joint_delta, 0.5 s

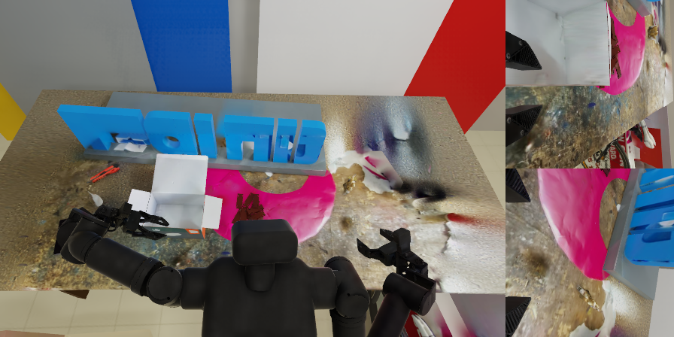R joints 34 -8 -59 -137 -5 40 74, 266 -444 160, 75 31 -59, 38 -93 -1, 103. L joints 79 114 7 -64 80 -68 -67, 300 374 97, -3 -85 -53, -100 4 -1, 43. Camera -156 29 1258, 55 -2 -83, 0 -100 2

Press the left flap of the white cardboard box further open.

L365463438450469544473502
